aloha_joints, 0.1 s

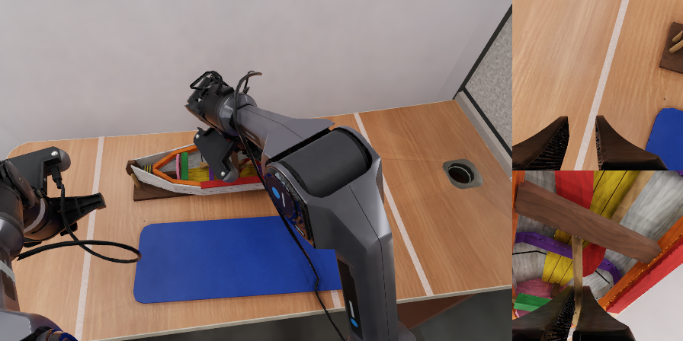R joints 27 119 -87 -30 65 -74, 407 -62 67, 21 -39 -90, 91 42 3, 6. L joints 29 77 -48 1 47 10, 254 291 122, 30 16 -94, 31 -95 -6, 23. Camera -31 6 646, 56 -7 -83, -12 -99 0
[0.507, 1.343, -0.835, 0.019, 0.812, 0.168, 0.23, 0.464, 2.072, -1.527, -0.518, 1.138, -1.288, 0.06]

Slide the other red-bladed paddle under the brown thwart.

[0.507, 1.343, -0.835, 0.019, 0.812, 0.168, 0.23, 0.461, 2.070, -1.517, -0.509, 1.121, -1.313, 0.00]
